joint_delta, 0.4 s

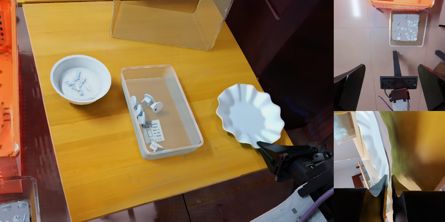R joints -79 118 60 -8 -60 24, 220 -546 28, 89 -3 -46, -46 -3 -89, 6. L joints 11 85 110 -88 5 10, 270 274 310, 47 -1 -88, -1 -100 0, 87. Camera -6 7 704, 43 -40 -81, -30 -91 29

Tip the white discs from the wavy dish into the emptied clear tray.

R497510497472484493514
